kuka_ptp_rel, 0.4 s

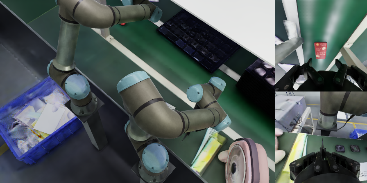R joints 71 -91 131 -99 -105 -21, 250 -277 73, -56 -7 -83, -12 99 0, 9. L joints 87 -65 96 -112 -56 -106, 588 512 124, -11 56 -82, -98 -19 1, 88. Camera -274 -411 1418, 34 32 -89, 69 -73 0

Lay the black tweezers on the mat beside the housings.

R: PTP_REL {A1 -2.43, A2 2.40, A3 6.42, A4 -8.74, A5 0.42, A6 0.70}
R: GRIP(0.0)
L: PTP_REL {A1 0.00, A2 -0.05, A3 0.00, A4 0.00, A5 -0.04, A6 -0.03}
L: GRIP(87.6)
